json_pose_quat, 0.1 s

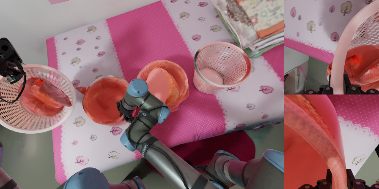R 449 94 252, -13 44 -89, -90 -42 -8, 25. L 678 428 552, 34 22 -91, -87 -28 -39, 17. Camera 286 -77 988, 34 5 -94, -21 -97 -12
{"right": {"position": [0.449, 0.094, 0.252], "rotation": [0.157, -0.824, 0.516, 0.175], "gripper": 0.025}, "left": {"position": [0.678, 0.428, 0.552], "rotation": [0.192, -0.797, 0.567, -0.077], "gripper": 0.017}}

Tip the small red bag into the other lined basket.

{"left": {"position": [0.681, 0.389, 0.584], "rotation": [0.269, -0.753, 0.593, -0.097], "gripper": 0.000}}
